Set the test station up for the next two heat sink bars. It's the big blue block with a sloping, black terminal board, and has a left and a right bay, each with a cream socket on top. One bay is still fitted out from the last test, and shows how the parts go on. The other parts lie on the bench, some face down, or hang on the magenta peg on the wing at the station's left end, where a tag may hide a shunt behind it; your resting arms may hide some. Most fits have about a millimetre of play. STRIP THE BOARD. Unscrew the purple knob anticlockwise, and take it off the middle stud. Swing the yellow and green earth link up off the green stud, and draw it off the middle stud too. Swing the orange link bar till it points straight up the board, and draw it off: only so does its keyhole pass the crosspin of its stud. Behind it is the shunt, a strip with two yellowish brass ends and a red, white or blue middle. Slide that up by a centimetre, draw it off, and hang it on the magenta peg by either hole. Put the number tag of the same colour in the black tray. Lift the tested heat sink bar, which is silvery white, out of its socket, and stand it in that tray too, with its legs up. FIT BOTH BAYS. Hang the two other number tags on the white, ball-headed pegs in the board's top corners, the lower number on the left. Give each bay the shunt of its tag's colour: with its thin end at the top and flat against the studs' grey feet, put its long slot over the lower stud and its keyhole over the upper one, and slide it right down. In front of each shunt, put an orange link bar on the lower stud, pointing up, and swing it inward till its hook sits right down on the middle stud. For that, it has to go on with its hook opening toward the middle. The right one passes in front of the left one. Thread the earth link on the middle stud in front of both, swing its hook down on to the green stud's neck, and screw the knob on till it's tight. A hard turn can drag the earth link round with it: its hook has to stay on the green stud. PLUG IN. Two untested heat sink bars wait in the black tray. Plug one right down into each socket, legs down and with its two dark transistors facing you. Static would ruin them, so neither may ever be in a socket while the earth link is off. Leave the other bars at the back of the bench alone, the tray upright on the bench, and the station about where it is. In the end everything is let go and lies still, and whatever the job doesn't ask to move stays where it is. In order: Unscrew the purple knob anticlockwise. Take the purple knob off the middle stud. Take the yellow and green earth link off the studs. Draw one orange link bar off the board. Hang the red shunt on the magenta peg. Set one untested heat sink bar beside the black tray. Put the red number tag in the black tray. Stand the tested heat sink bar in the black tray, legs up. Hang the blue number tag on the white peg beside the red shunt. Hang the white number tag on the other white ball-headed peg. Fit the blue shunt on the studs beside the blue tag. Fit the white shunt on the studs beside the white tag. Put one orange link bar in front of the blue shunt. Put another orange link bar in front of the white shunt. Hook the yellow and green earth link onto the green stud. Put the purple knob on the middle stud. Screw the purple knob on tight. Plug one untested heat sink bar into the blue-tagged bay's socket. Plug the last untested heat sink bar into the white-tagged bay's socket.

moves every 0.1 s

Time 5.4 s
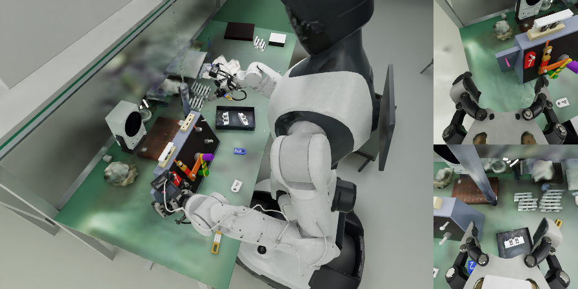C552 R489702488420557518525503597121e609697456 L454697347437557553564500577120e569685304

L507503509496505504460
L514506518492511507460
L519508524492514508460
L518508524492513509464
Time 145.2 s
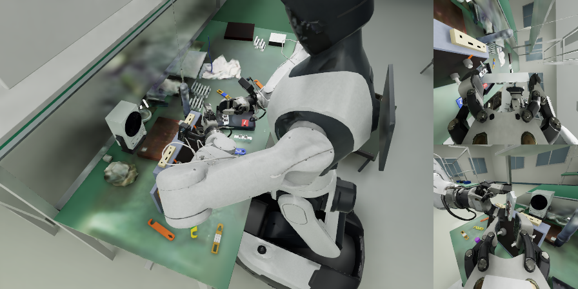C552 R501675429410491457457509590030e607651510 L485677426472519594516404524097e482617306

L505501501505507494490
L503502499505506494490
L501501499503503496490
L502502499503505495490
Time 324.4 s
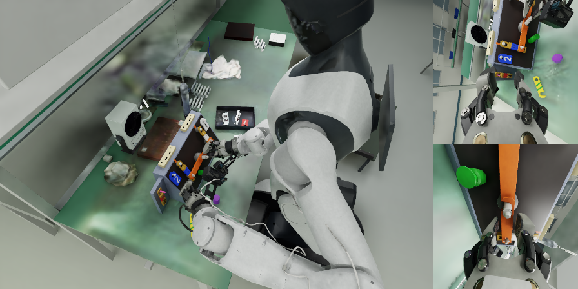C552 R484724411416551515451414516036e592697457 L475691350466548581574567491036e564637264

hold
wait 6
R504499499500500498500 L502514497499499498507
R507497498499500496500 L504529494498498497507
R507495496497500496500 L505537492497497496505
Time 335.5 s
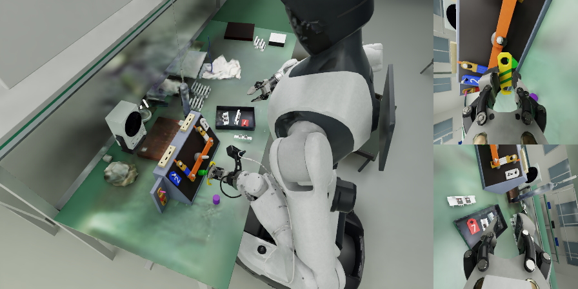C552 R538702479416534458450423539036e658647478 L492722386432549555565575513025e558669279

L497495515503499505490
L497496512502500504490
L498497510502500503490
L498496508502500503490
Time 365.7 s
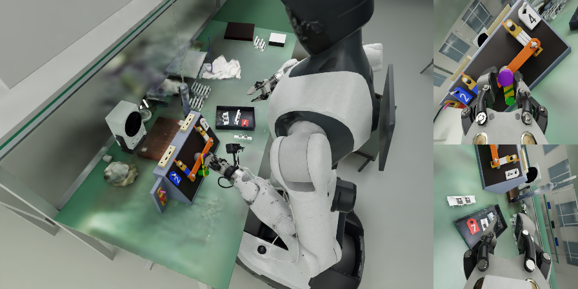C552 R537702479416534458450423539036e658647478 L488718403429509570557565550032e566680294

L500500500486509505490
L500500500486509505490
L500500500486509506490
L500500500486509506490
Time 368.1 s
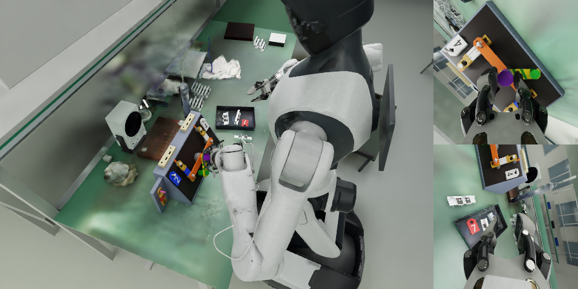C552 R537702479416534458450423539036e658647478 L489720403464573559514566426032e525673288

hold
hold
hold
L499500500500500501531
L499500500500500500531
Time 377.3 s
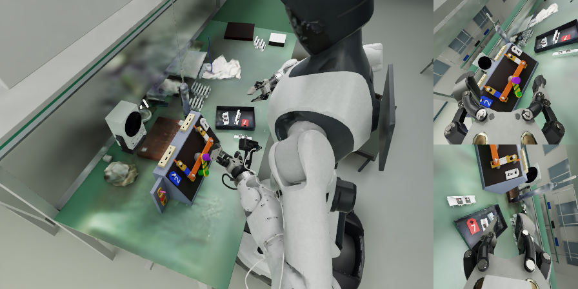C552 R537702479416534458450423539036e658647478 L504687391458510590577557529113e543644264

L508490500513501488500
L507493502513502487500
L507495503513502486500
L506497505513502487500e516514504
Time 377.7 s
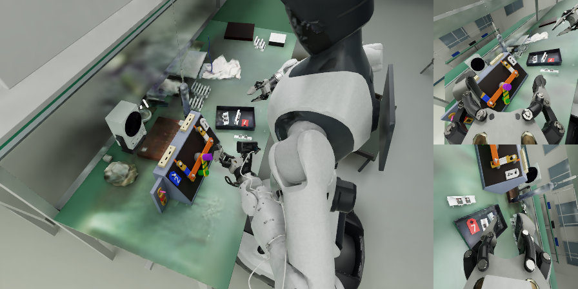C552 R537702479416534458450423539036e658647478 L508683392463500593587534535113e545645264

L506498506513502486500e516517506
L505499507512502485500
L506500508511503486500
L505501509511503486500
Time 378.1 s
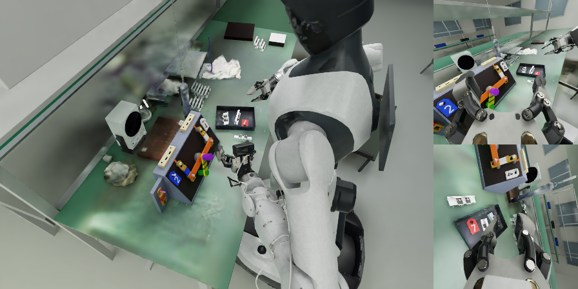C552 R537702479416534458450423539036e658647478 L511683395466491594593508535113e550652267

L505502509510503485500
L505503510510504484500
L506504511509505484500
L505506512508504484500
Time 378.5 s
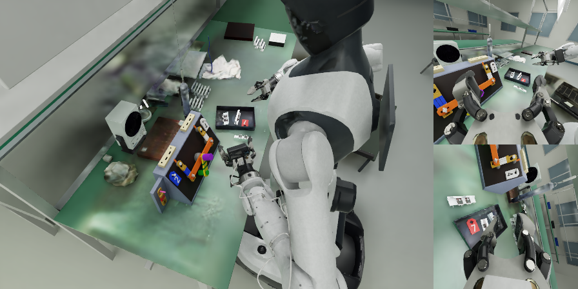C552 R537702479416534458450423539036e658647478 L514684399469487594594481528113e552658270

L505506512508504483500
L506508513507505483500
L506508514506505483500
L505509514505504483500
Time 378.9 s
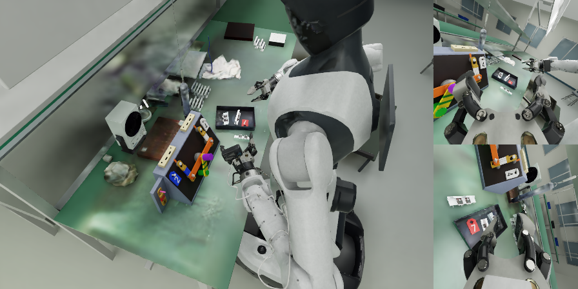C552 R537702479416534458450423539036e658647478 L517688404472485595587454518113e554664274

L505509514504504483500
L505509513503504484500
L504508511502503486500
L503507509502503489500
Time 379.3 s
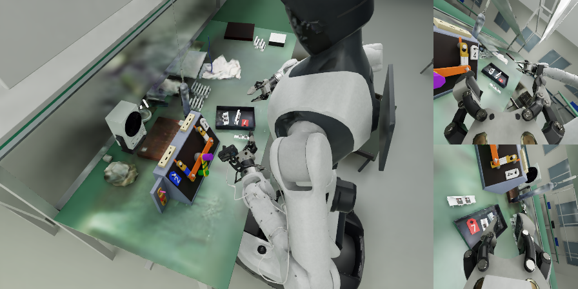C552 R537702479416534458450423539036e658647478 L519691409474487596575435512113e555668277

L501503506501502494500
L500503505500501495500e506504504
L501503505500501494500e507504505
L501503504501500494500
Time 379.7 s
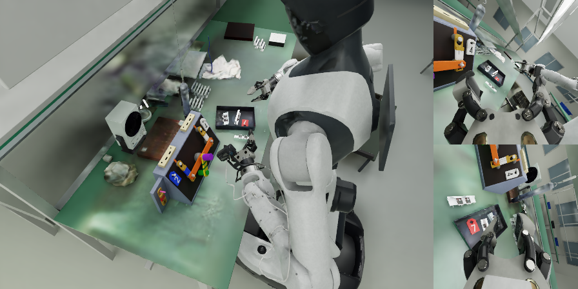C552 R537702479416534458450423539036e658647478 L520693411476489596570429510113e556670279

L501503504500500494500
L501504505500501494500
L501503505501501495500
L500502503501501497500
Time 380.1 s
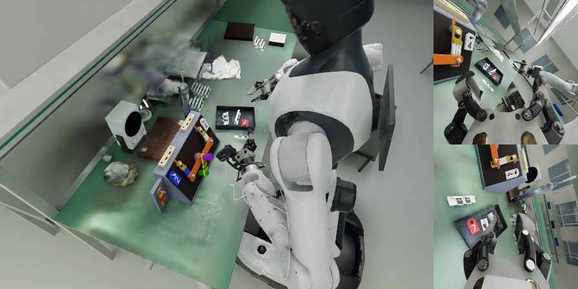C552 R537702479416534458450423539036e658647478 L520694413476491597564424509113e556671280

hold
hold
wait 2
L503505503500501492500
L507510506500502484500
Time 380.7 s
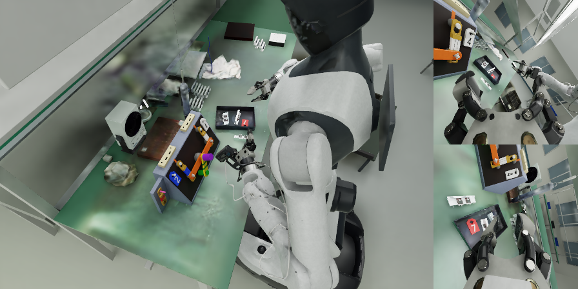C552 R537702479416534458450423539036e658647478 L521696414476493597557418508113e556672281

L510511507499503482500
L509511507499504482500
L508510507499503482500
L507511507499503483500
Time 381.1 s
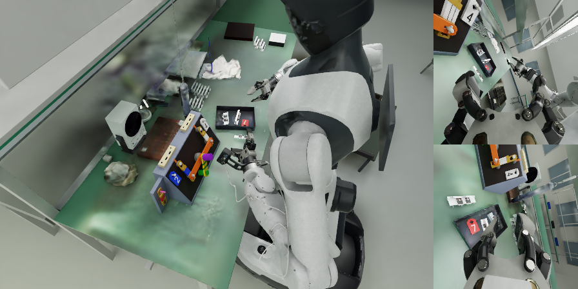C552 R537702479416534458450423539036e658647478 L524700416480499598536407507113e556673282

L508511507499503483500
L507512507498503482500
L508511508498503482500
L507511508498503483500e505506508
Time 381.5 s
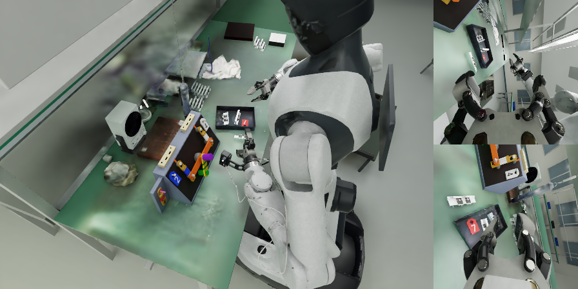C552 R537702479416534458450423539036e658647478 L528706419486507599507401508113e556675284

L507511508497503483500e506507508
L505512508496503483500
L505512509496503483500
L504511509496502483500
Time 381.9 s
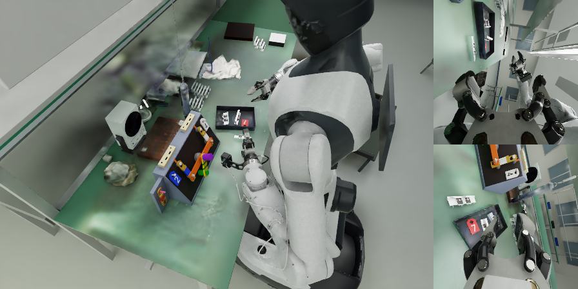C552 R537702479416534458450423539036e658647478 L531711423493516599482403514113e557678288

L504511509495502483500
L504511510494502483500
L503510510494501484500
L503510510494501484500
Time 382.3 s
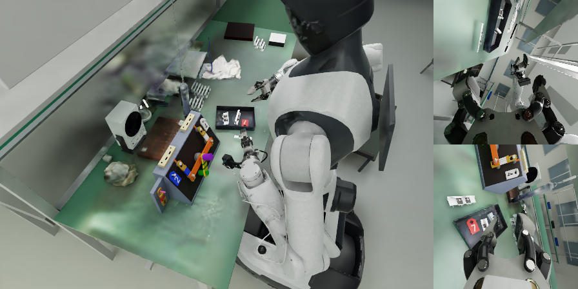C552 R537702479416534458450423539036e658647478 L533716427501525597458412524113e557681292

L503511511493501484500
L502511511492501484500
L501511511491500485500e508511522
L500511512490499486500e509511524
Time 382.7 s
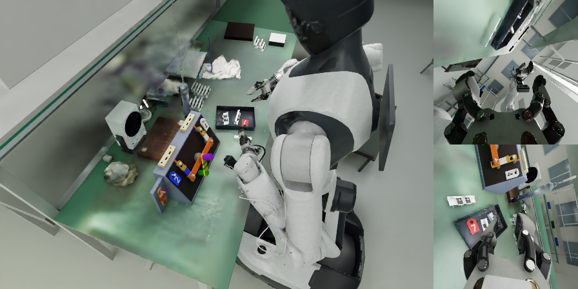C552 R537702479416534458450423539036e658647478 L535721431510537592439429535113e559685300

L500510512489498485500
L500510512489498486500
L499509513488497488500
L499510513487497488500
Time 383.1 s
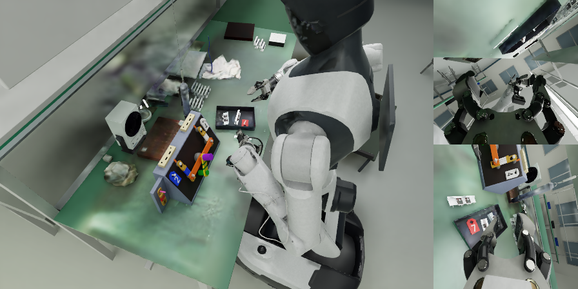C552 R537702479416534458450423539036e658647478 L536726435516551585426450544113e562689311

L498509514487496489500
L497509513487495490500e495507529
L498508514486494490500e480507520
L499511512484495493500
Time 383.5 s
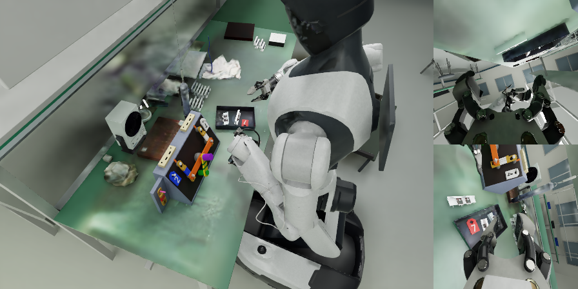C552 R537702479416534458450423539036e658647478 L535731440519565574416472546113e561692323

L499509513485494495500
L499507513485493495500e501501535
Re500500500 L500504508492496497500e494501518
Re500500500 L500500505e489502501
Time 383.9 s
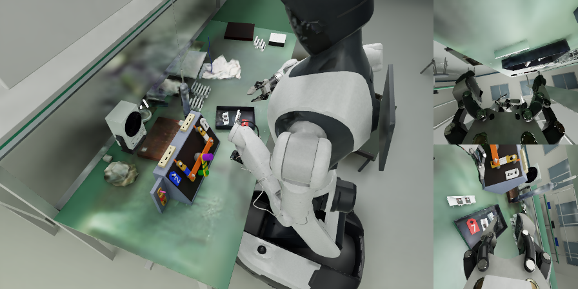C552 R537702479416534458450423539036e658647478 L535733444518575564411484543113e560693333

Re500500500 L499502499e486502494
L498505503492497499500
Re500500500 L498505503492497499500e494501512
Re500500500 L501498506e486501500
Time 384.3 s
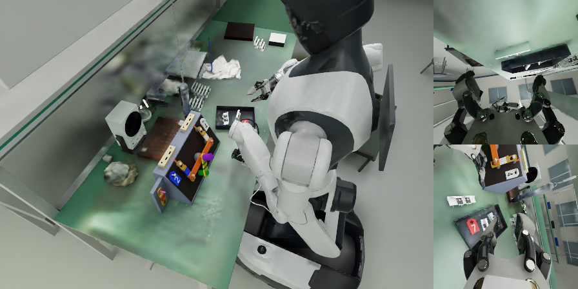C552 R537702479416534458450423539036e658647478 L535734446517578560409489541113e557693336

L497506503493496500500
Re500500500 L498505503493496499500e491500510
L501502509492495498500e489499516
Re500500500 L497505503493496501500e487500510
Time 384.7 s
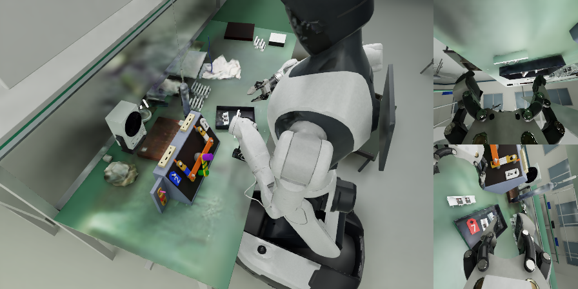C552 R537702479416534458450423539036e658647478 L534737447514584552407494535113e553693340

Re500500500 L501499504e487500501
L498504503493497500500
L497504503493496500500
Re500500500 L501499505e489499504
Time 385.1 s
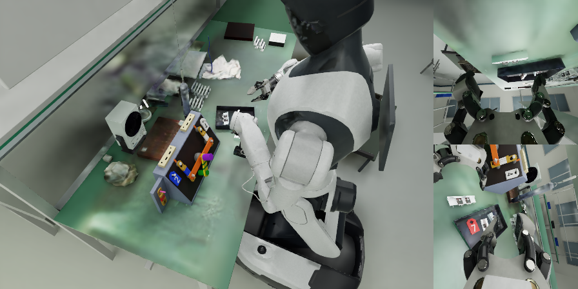C552 R537702479416534458450423539036e658647478 L534737448513587548405497532113e550693344

L499503503495496500500e488499508
Re500500500 L497504501494497501500e488498508
L500501506495497500500
L497504504493495501500
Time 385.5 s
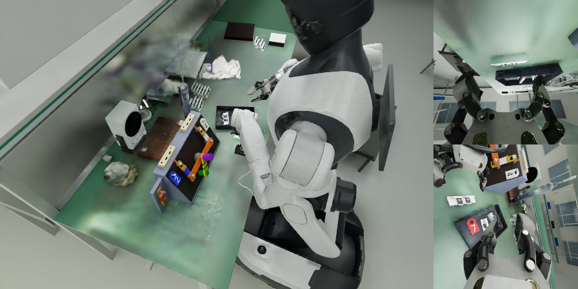C552 R537702479416534458450423539036e658647478 L533739449510591541403499526113e546692347

L499502504495497501500
L500502504495497501500e491497510
L498503504494495501500e488496512
Re500500500 L498501504496498501500e488497507
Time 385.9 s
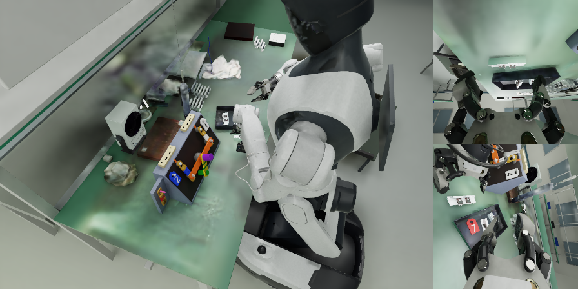C552 R537702479416534458450423539036e658647478 L533740451507594534402500521113e544691352

L499501503496497501500
L498503503494495502500
L500502504496497501500
L500500502e489498503
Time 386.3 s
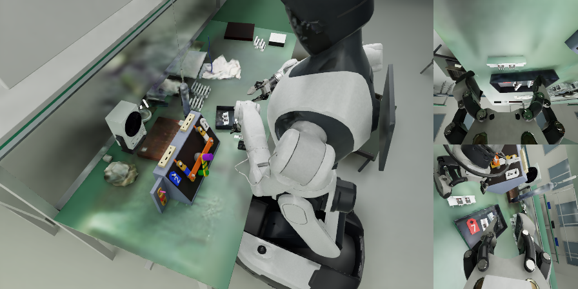C552 R537702479416534458450423539036e658647478 L533740452505595529401500516113e543690356

Le488499500
L497501499
hold
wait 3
L500503500
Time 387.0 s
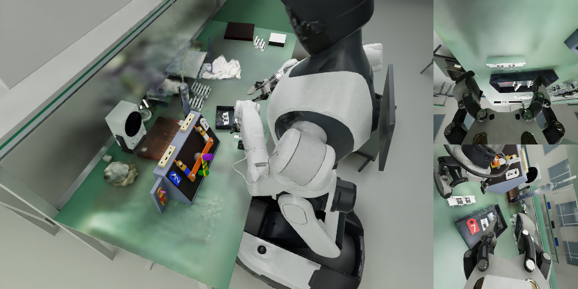C552 R537702479416534458450423539036e658647478 L533740452504596529401499516113e540689355

L500505500
L500506500500499500500
L500506500e488500495
L501506499501500500500e485499495
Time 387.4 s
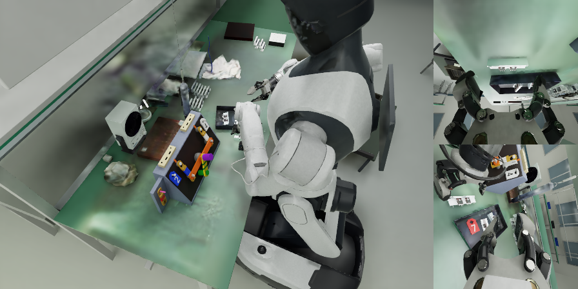C552 R537702479416534458450423539036e658647478 L533743453505595530401500515113e538689355

L497506499
L499506499
L500506500
L499504499
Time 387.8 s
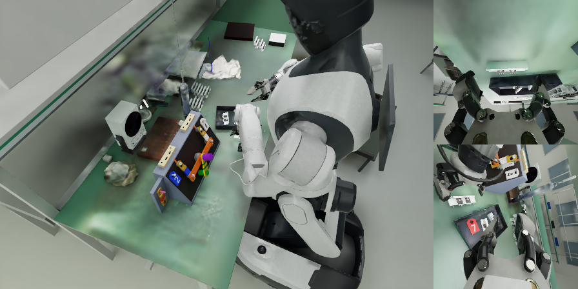C552 R537702479416534458450423539036e658647478 L533744453504595531401499516113e537689354

L499504499e488498499
L499505500e486497499
L497506499
L499504499
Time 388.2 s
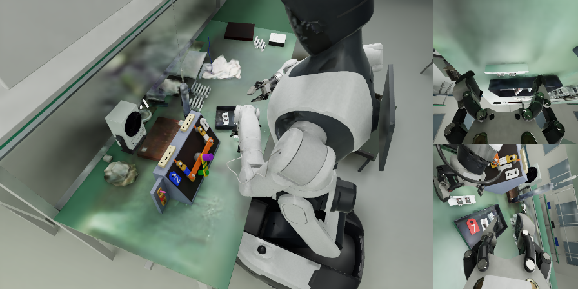C552 R537702479416534458450423539036e658647478 L533746452504595531401499516113e533689354

L500504499
L499506500
L499507499e491498500
L499504499e489497500
